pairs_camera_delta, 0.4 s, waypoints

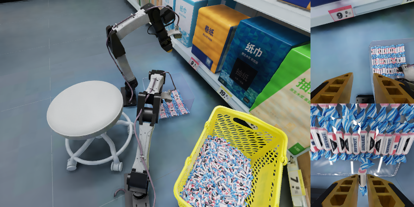R -2 14 1019, -9 66 75, 23 75 -62, 11. L 85 -330 973, 44 56 70, 14 73 -67, 30. Camera 821, 0 -66 -75

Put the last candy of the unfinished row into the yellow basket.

R: position x=-1 y=+1 z=+3 rotation rx=-0.3 ry=-0.5 rz=+0.4 grip=-7 | L: position x=+0 y=+0 z=+0 grip=+1
